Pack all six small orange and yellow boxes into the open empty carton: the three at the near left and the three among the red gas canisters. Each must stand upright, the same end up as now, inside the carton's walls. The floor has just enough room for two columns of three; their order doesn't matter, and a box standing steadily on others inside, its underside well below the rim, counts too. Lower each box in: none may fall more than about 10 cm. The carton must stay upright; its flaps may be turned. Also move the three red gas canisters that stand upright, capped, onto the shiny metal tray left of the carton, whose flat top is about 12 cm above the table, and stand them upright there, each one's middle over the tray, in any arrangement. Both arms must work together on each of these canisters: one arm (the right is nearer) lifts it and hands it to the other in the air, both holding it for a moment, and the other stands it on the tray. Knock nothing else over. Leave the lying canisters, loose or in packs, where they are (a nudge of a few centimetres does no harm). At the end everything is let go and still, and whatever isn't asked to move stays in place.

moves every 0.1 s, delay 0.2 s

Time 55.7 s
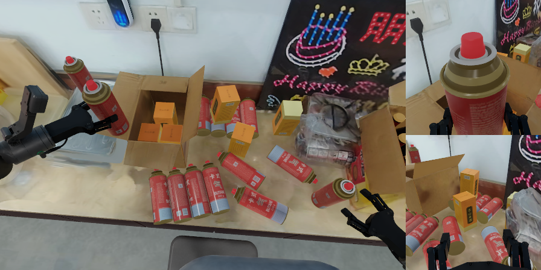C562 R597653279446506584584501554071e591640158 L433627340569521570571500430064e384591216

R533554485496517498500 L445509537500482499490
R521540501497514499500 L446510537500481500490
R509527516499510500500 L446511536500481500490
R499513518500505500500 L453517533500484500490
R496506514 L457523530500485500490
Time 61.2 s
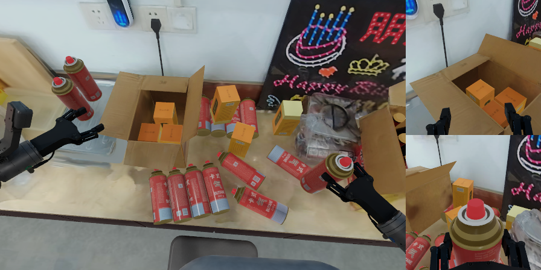C562 R575635300437509577578502563064e602646173 L434629330570522567569499428071e386583210

R443468508503475500490 L557487474500520500500
R439475504502476500490 L559492474500521499500
R439479502501478499490 L560495473501521499500
R437484499501479498490 L559498473501521499500
R437486498501481498490 L559499472501521500500
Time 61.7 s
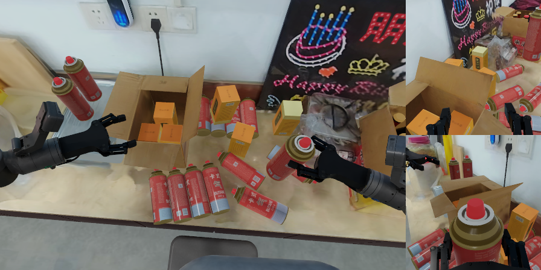C562 R545622303410508543543502590064e619646203 L463623315590522538539499408071e385586215

R440489498501483499490e486508561 L556500476501519499500
R443489497501484499490e477510558 L553500479501517499500
R452490497501487500490 L545502488500512499500
R462491497501490500490 L538501494501508499500
R474495498500493500490 L526501499501505499500
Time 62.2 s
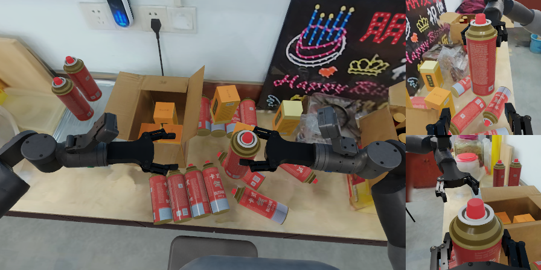C562 R516618303402511515515501599064e617647230 L490625303597522508509499400071e384598227

R483495499501495500490 L518499500501503499500
R492497500 L508499502
R498498500 L503498501
L501498501
L501498501
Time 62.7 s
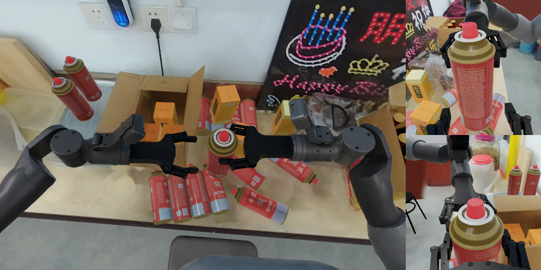C562 R508616303401511508508500600064e612648240 L498626302598521504504499400071e385605234

hold
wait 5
L506501502
L513502503
L520503501
L523504500
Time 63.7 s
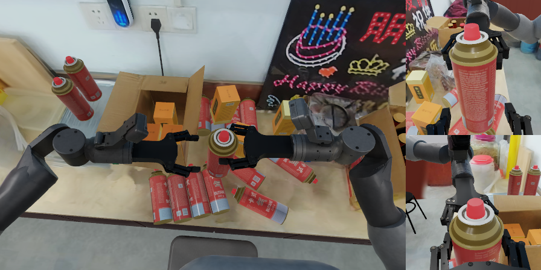C562 R508616303401511508508500600064e612647240 L501626304598521505505500400071e386607237

L524504499
L524504499
L519504499
L514503499
L506501499499500500460
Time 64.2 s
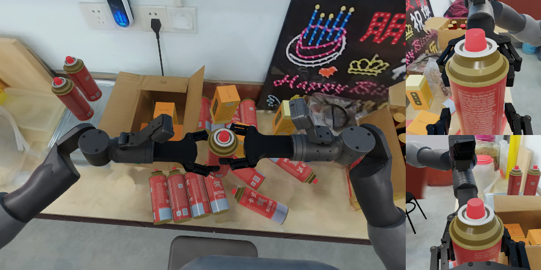C562 R508616303401511508508500600064e612647240 L512628304598521504504500400071e388612243

L501500499499500500460
L499500500500500500460
L499500500500500500460
L499500500500500500460
hold
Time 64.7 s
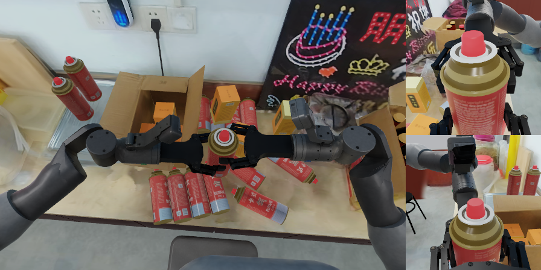C562 R508616303401511508508500600064e612647240 L513629304598521504504500400064e389614245

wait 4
R500500500500500500514
R500500500500500500509
R507499499500500500507
R516500500
R527500501
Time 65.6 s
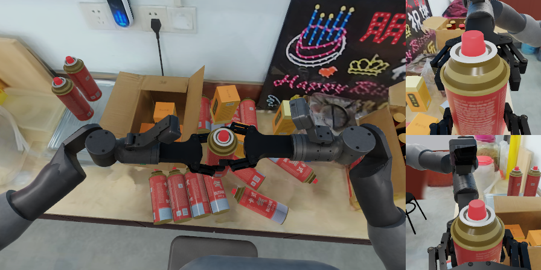C562 R509616302401511507507500600071e614647239 L513629304598521504504500400064e389614245

R533499501
R540503516498503497500 L492499502500498500490
R544508529497504495500 L484498505500496500490
R535519545498506492500 L467499510500491500490
R523531556498508489500e505481520 L454499513500488500490
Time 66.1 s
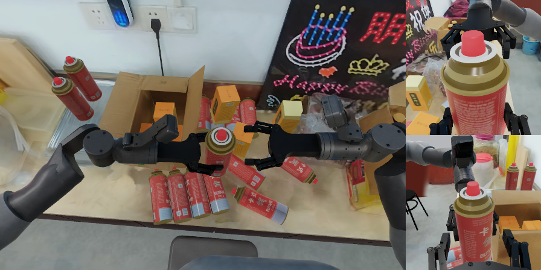C562 R526616306401514508508502600071e619642236 L510628305597521507507500400064e388610240

R517544551497509491500e502488514 L441500517500485501490
R517553544498510492500 L436499518500484501490
R516561537498510492500 L433501520499482501490
R515562533498510493500 L433502520499482501490
R513563529498509494500 L433503520499482501490
